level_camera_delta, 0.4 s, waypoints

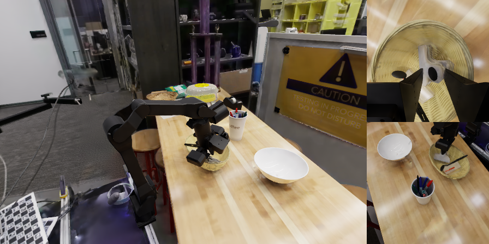R 78 480 616, 20 96 21, -59 28 -76, 33. Camera 536, -2 46 89, 100 5 0

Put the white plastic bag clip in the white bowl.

R502501503500500499467
